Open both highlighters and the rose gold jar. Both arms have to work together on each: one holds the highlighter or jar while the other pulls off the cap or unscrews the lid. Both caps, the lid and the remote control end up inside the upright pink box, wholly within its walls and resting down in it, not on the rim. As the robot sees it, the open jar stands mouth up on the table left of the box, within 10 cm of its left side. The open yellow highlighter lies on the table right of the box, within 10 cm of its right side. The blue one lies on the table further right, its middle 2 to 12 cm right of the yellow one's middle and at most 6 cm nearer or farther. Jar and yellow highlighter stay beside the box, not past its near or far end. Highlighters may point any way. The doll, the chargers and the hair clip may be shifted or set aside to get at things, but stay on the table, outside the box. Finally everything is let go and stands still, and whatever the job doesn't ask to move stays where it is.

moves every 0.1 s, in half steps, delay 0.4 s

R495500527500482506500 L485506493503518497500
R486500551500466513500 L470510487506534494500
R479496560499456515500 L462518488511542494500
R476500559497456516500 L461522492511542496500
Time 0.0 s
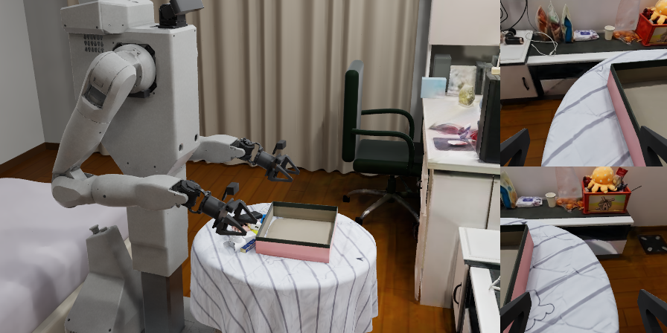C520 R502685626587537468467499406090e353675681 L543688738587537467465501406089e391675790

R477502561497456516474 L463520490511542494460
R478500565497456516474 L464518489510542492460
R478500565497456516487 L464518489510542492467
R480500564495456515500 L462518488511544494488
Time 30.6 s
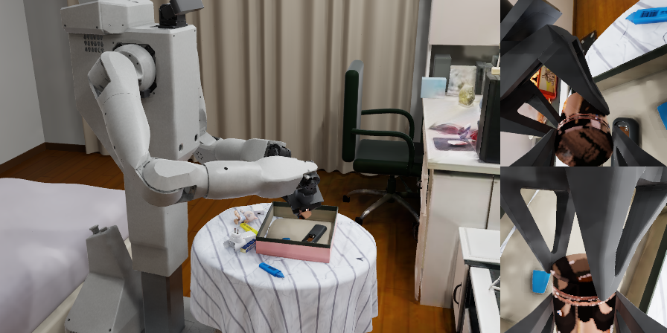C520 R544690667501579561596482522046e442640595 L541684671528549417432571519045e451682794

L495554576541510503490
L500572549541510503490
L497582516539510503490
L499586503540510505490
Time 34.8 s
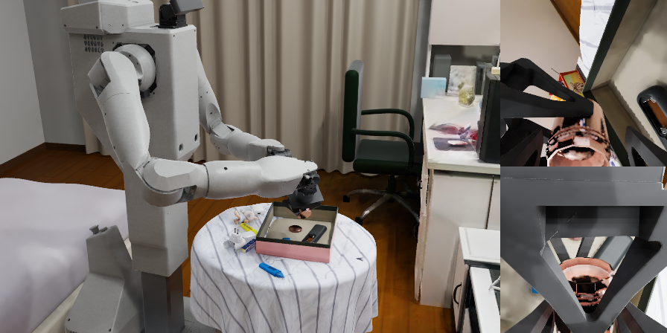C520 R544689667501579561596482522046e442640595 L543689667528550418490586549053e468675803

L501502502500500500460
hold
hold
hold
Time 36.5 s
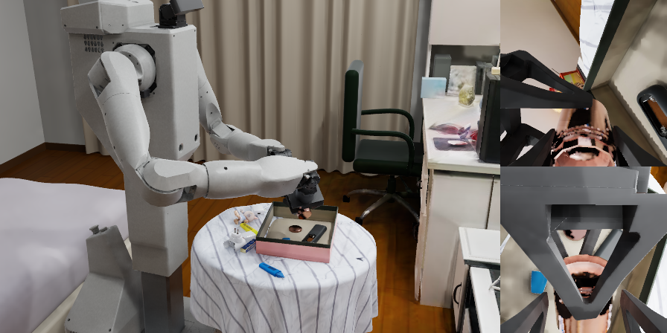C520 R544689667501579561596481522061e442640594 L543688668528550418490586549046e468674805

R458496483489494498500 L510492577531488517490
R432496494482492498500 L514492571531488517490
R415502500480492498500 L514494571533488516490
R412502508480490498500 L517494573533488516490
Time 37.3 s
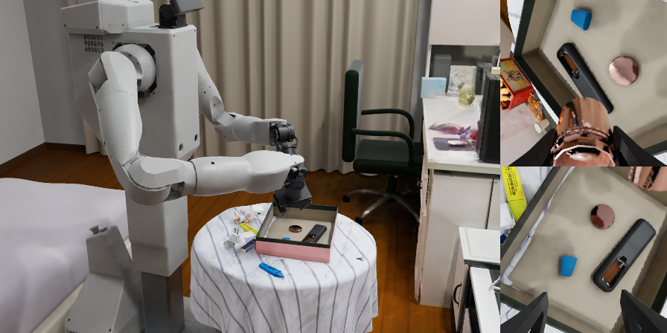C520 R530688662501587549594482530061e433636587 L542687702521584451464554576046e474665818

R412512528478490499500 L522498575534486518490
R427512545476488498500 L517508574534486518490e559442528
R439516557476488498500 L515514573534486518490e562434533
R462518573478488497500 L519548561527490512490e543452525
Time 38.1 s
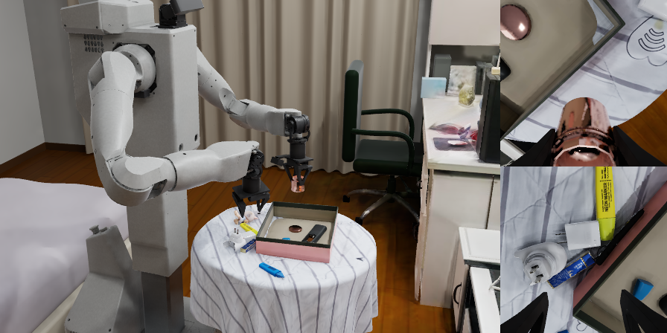C520 R499694671497599517588494546061e426636584 L545692730501600497443503582046e489654822

R506510559489492498500e568500538 L499528498
R506508547490496497500e562488527 L522506503
R513502536492496496500 L515512501
R514496521 L503514501e510490503
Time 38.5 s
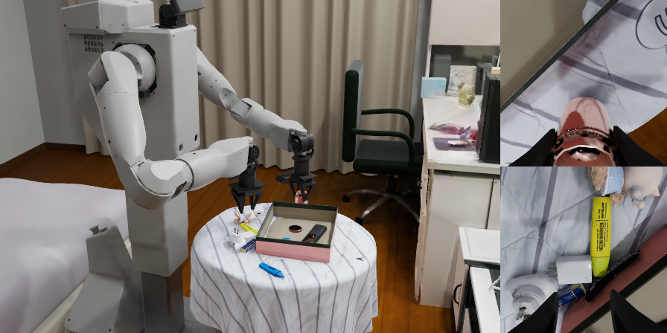C520 R498698686499600505585498553044e437641592 L543712730497600500443499582046e490653823

R507498508 L498506501e510488505
R503498503
L511490502
L507494502
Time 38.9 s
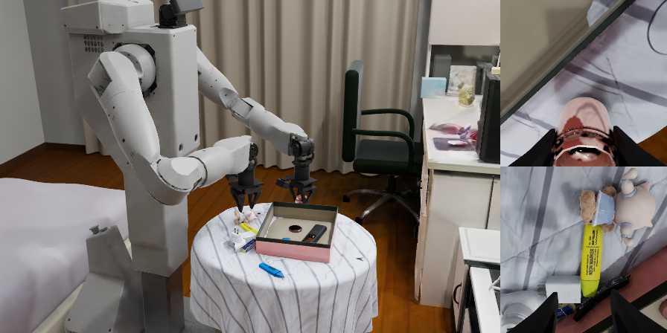C520 R498700693500600500583500555044e446641597 L547713730500600500442501582046e491652823

hold
hold
hold
hold
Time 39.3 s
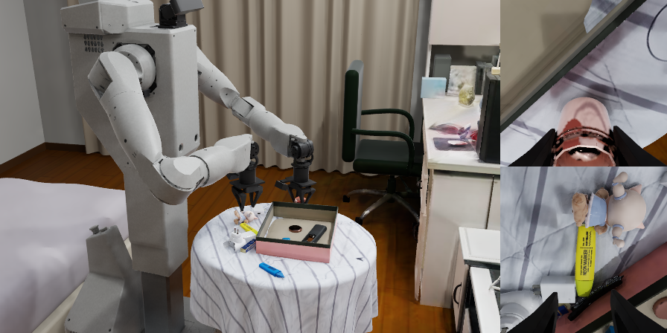C520 R498700693500600500583500555044e447641598 L546713730500600499442500582046e491652823

hold
R501534497502502495500 L500500500500500500515
R504568492506504492500 L500500500500500500515
R497584492506504494500 L500500500500500500514
R482588489504504499500 Le513484506
R488562496 L500466500e523472511
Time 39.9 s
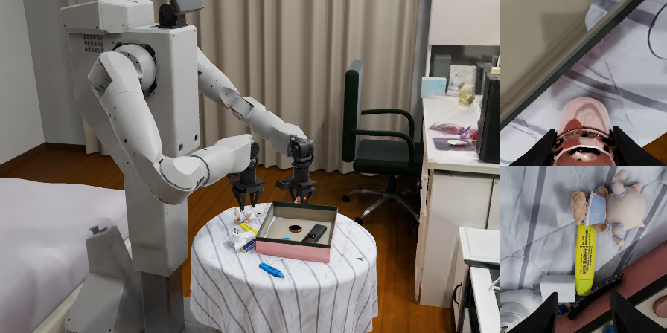C520 R501702694505600502584495555044e445642598 L546713730500600500442500581051e492651823

R493540498 L507428502
R499528503 L512404498
R501526504 L507408495
R497518503 L499432496e532454514
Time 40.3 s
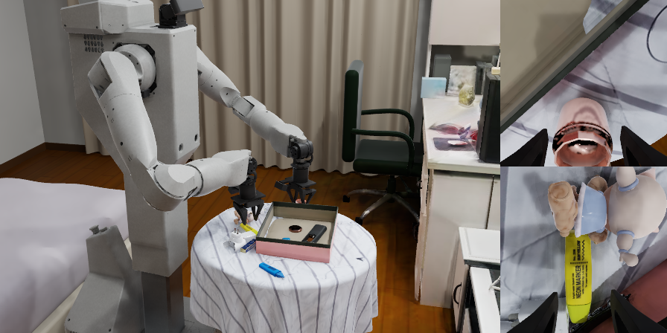C520 R499716692506600504585493552044e440646599 L545711731498600501442499581059e494649824

R495508504 L497450499e532452514
R496502506501498502460e492512507 L501472504
R496502508501498502460e492512507 L511480500
R493504509503498501470 L501496497
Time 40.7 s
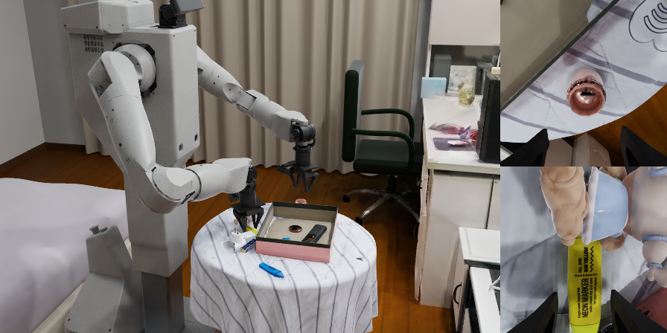C520 R500720690507600503585493551044e439648599 L546695730499600500442499581059e498643827

R498500505502500499474 L497502497
R497500499500500500474 L495504498
R498502501500500500474
R498500501
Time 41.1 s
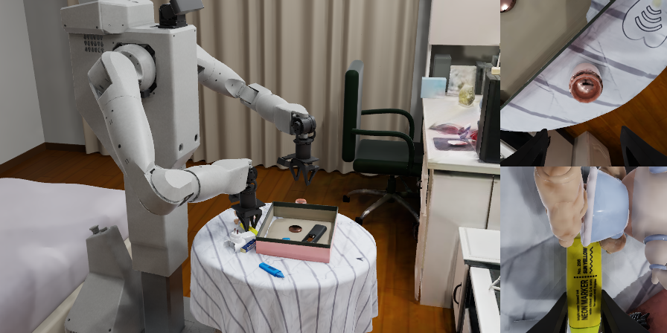C520 R500720691507600503585493552026e438648600 L548691731500600500442500581059e500639828

hold
hold
hold
hold
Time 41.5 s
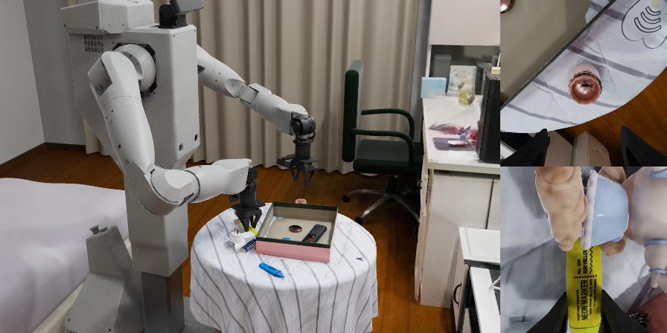C520 R500720691507600504585492552026e438649600 L547691731500600500442500581059e500639828

R499488496 L493492481488514496500
R497478492 L487482462475526490500
R501468491 L477478459470534487500
R504468486 L480478467471532489500e486482532
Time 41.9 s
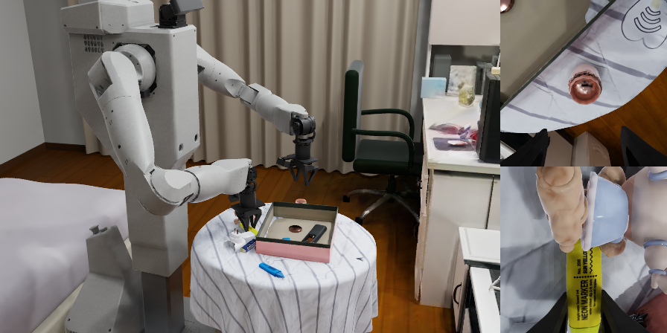C520 R500720692507600504585492552026e438649600 L547691730501600498443502582059e500639829

R502442482501498496490 L482480466471532489500e487482530
R500414483502494493490 L484478465470532487500
R505398483505486485490 L481478462471534489500
R515396482508480480490 L479482465473534488500
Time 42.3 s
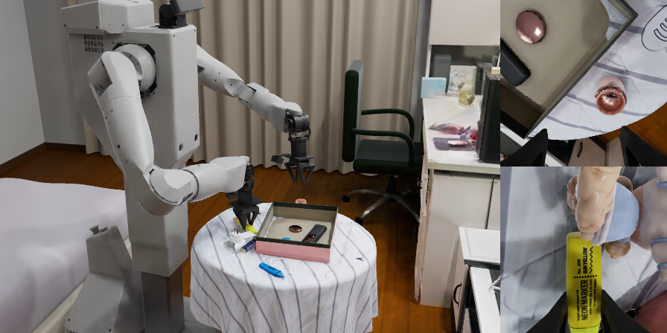C520 R498716692506600504584493553026e437647598 L544687721506598479460522589059e498638832

R529428481512474475490 L483480464472532486500
R545458482514470472490 L483478464470532487500
R548482479514468472490 L481482464471532489500
R546490480512468473490 L483486464473532488500
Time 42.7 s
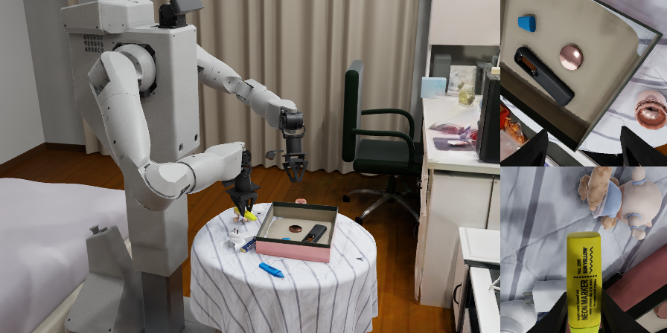C520 R497699690512599509578485561026e436641592 L540683712506590456485544588059e495636836

R550492478511468471490 L484492459473532488500
R552492478511468471490e469484479 L485498457471532489500
R552492478514468472490e471486483 L489514451471530489500
R550494480514470472490 L485528446471530491500
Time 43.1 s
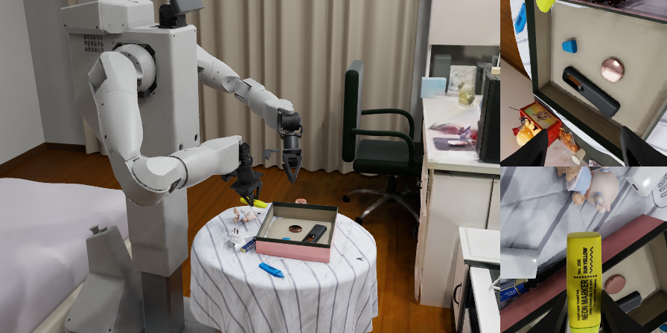C520 R507692689530591528553460575026e430635585 L536677702501575434514565574059e493637837

R544498480510472475490 L487532451477526493483
R543496483510472475490 L490532459481522494483
R529496486505484485490 L497520478490510497492
R514500485 L500508494e506500494
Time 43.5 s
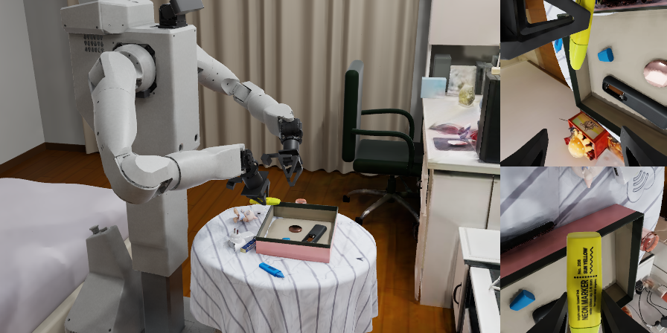C520 R516691688538581544527445579026e426633582 L534677693492561421533576556059e492640835

R506496494 Le507492502
R506494498 L504500505
R506494498 L509494501
R506494498 L506494500
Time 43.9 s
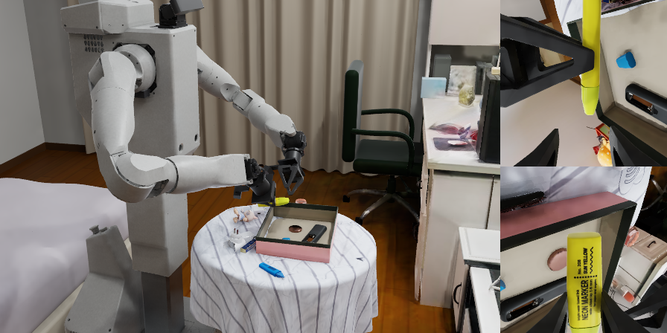C520 R520691686540575552511439579026e424632581 L532683688485555418539579547041e492645830

R506494498
R502496499
hold
hold
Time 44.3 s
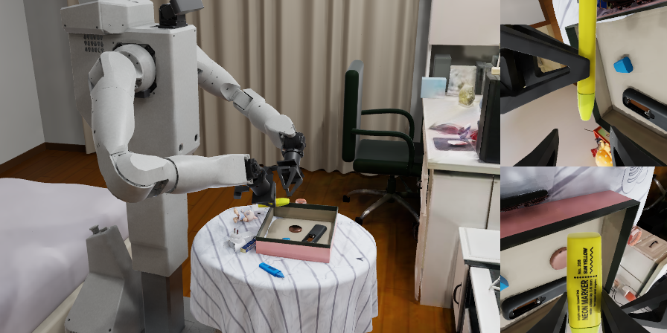C520 R521691686541575552511439579026e424631581 L532683688486556418539579547041e492645831

hold
L495514485499500498500
L487528469499500496500
L482532462
L481528458497502499500e509516471
L489522468e514506478
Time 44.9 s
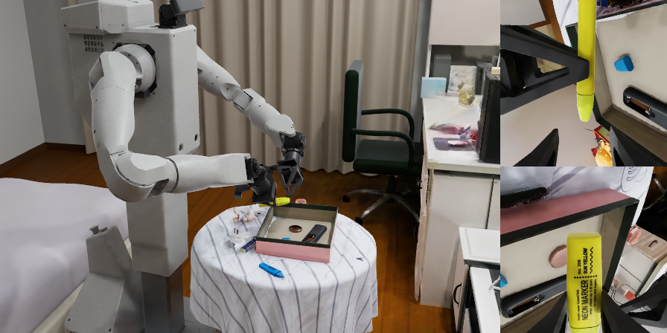C520 R521691686541575552511439579026e424631580 L532682688486555418540579547041e492645830

L497518473
L507502483
L503500490
L499500496500500500460
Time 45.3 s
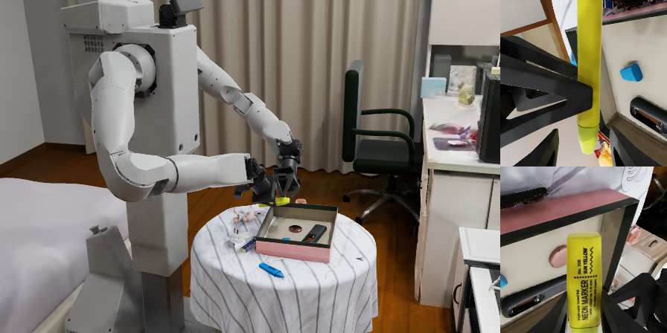C520 R521691685540575552511440579026e424631580 L528689681486555418541579546041e493648826

L497502499502500499460
L497502499500500500474
L497502499500500500486
L497502499500500500486
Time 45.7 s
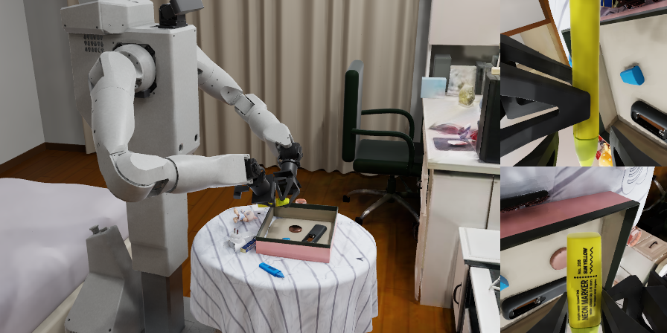C520 R520691686540575552511439579026e424631580 L529689679487555417541579546027e494648824

L499500498500500500486
R487506505 L507496495
R475510509 L514494493
R467510514 L518494490
R458512519 L525494491
R447516499 L531492491e525484491
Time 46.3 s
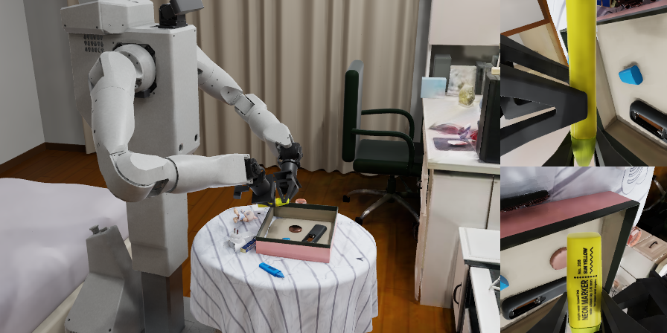C520 R520691686540575552511440579026e424631580 L529689679487555417541579546015e494649824

R440516479504496505490 L540490493e529480492
R460512423498502507490 L534486494
R481512378491508510490 L528486495
R508508370483516519490 L506512506509498501490
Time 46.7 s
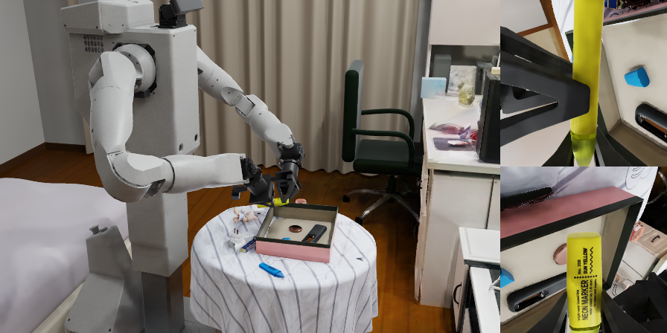C520 R516691687542574552510439579026e419630578 L532689677486555417541579546015e496648822

R528504380479522524490e492478488 L486528515517496505490
R545500398476524528490e519494500 L466542523522494507490e502490512
R541500418480522528490 L452544525522494507490e499490515
R538508425479520531490 L462542526525494504490
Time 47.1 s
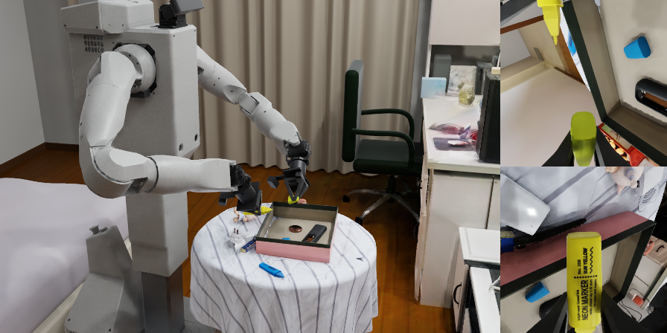C520 R508695669536580547520444580026e412625574 L538687676489556418541578548015e499646821

R543504422478522529490 L481536524525492504490
R548504420478524529490 L486538513523492505490
R547506422478522529490 L487538506522494507490
R543542441483518523490 L489540500523494507490
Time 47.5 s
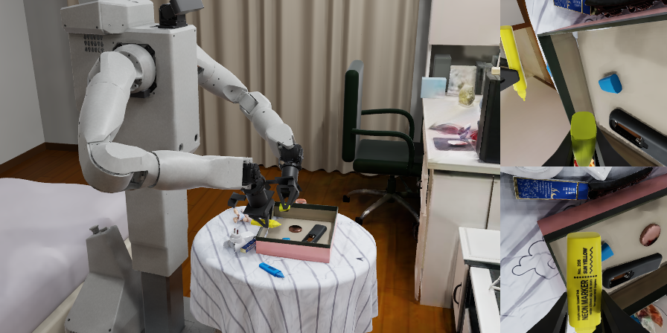C520 R516696649524593527544465583026e416622574 L529698681489569428535570562015e499646821

R536574464487514517490 L496536495523494507490
R515596495493508511490 L503536497523492505490
R499602515498502507490e515556537 L503536497523492505490
R494574519e503546527 L501532497517496505490
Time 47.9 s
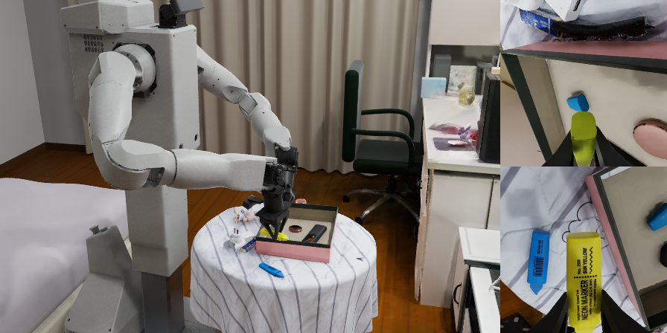C520 R526699631507599509562488577026e426624577 L526706684489581442528558576015e500647818

R492552513 L501526496508498504490
R496530508 L502522499
R504520501 L500520500
R503514501 L501514502
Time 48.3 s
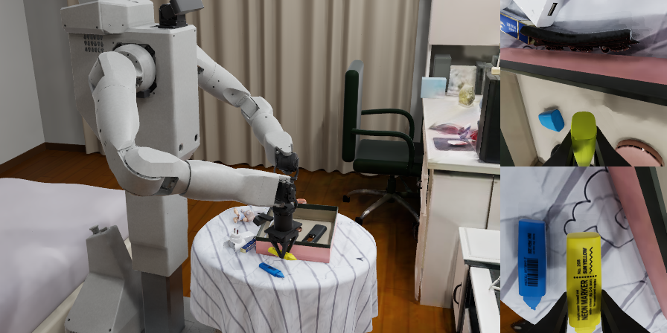C520 R526715632503600507565493576026e431629582 L527713684489588453523548585015e501649813

R501508504 L500506500
R499506503
R498506501
R496506501
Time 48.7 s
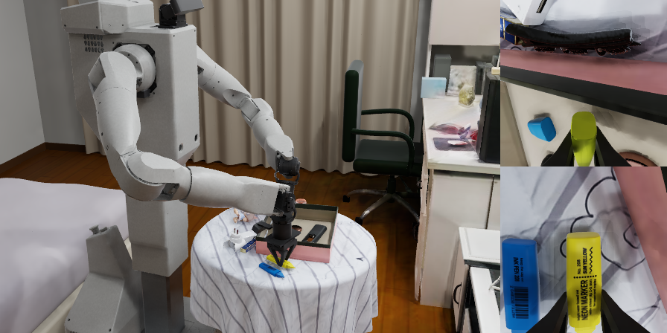C520 R526719632503600507565493576026e431632583 L528716684488588454522547585015e501650811

R496504501
R499502503
hold
R500500500500500500514 L500500500500500500518
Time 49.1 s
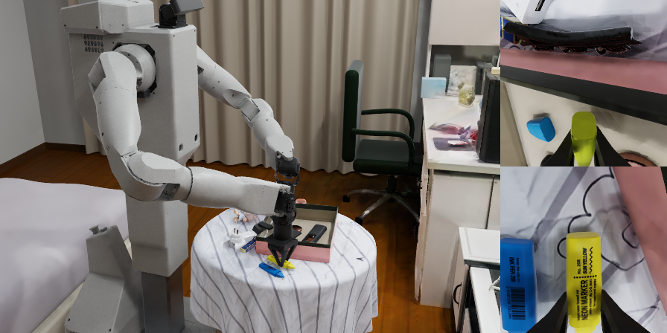C520 R526719632503600507565493576026e432632584 L527716684488588454522547585015e501650811

R499500498500500500512 L500500500500500500518
R499500498500500500511 L500500500502500499516
hold
hold
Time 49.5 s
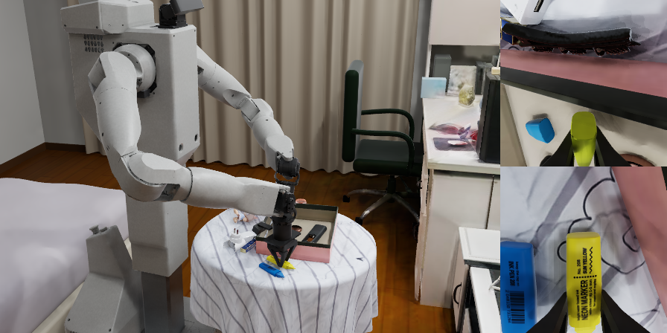C520 R526719633503600507565493576027e432632584 L527716684488588454522547585016e501650811

hold
hold
R500470500 L501462502
R500440500 L500426500
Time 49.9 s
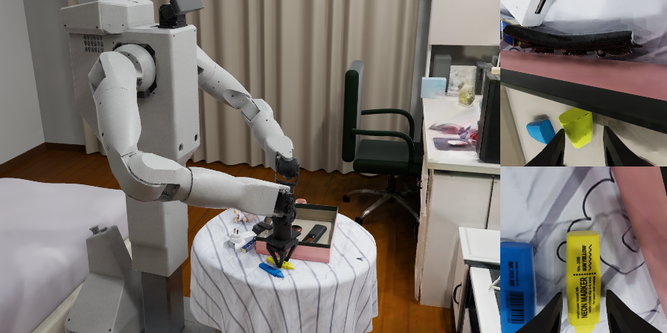C520 R526719633503600507565493576037e432632584 L527716683488588454522547585031e501650811

R501408496 L505392507
R505388477 L520374514
R499390454 L530388549
R488402443 L533408575
